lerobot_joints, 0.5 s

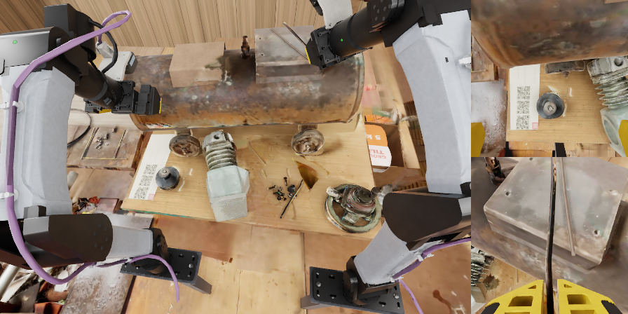R joints 18 99 128 -73 -10 -13, 388 -98 384, 62 38 -69, 55 -84 4, 5. L joints 14 77 99 -83 6 10, 275 300 312, 49 1 -87, 4 -100 1, 93. Camera -90 -20 694, 54 14 -83, 14 -99 -7
{"right_j1.pos": 17.7, "right_j2.pos": 98.9, "right_j3.pos": 127.6, "right_j4.pos": -72.9, "right_j5.pos": -10.0, "right_j6.pos": -12.6, "right_grip.pos": 6, "left_j1.pos": 13.7, "left_j2.pos": 76.7, "left_j3.pos": 98.7, "left_j4.pos": -83.2, "left_j5.pos": 5.8, "left_j6.pos": 10.1, "left_grip.pos": 100}

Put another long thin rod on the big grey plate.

{"right_j1.pos": 18.3, "right_j2.pos": 113.4, "right_j3.pos": 141.2, "right_j4.pos": -72.8, "right_j5.pos": -13.3, "right_j6.pos": -13.8, "right_grip.pos": 0, "left_j1.pos": 13.7, "left_j2.pos": 76.7, "left_j3.pos": 98.7, "left_j4.pos": -83.2, "left_j5.pos": 5.8, "left_j6.pos": 10.1, "left_grip.pos": 100}
